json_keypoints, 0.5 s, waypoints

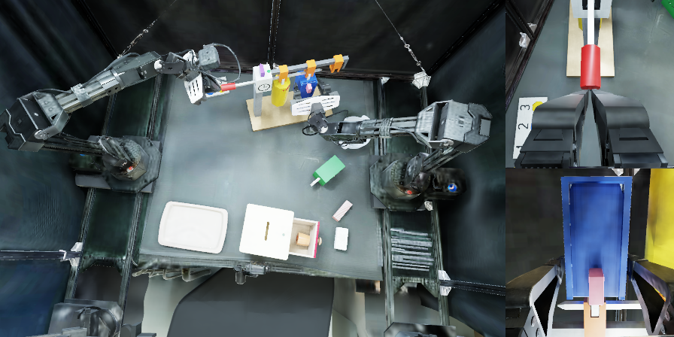R 273 -118 182, 90 24 -36, -26 96 -2, 63. L 202 161 240, 18 -62 -76, -96 -28 0, 0. Camera -275 21 1054, 27 2 -96, 7 -100 0
{"right": {"points": [165.2, -146.7, 225.7, 284.2, -157.9, 183.2, 262.5, -78.1, 181.7]}, "left": {"points": [179.8, 235.3, 331.0, 192.0, 158.0, 239.5, 211.2, 163.6, 239.5]}}

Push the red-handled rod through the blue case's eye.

{"right": {"points": [146.0, -151.4, 225.2, 264.7, -163.9, 181.0, 242.6, -81.9, 180.0]}, "left": {"points": [175.1, 249.2, 347.5, 187.2, 172.2, 255.7, 206.4, 177.8, 255.7]}}
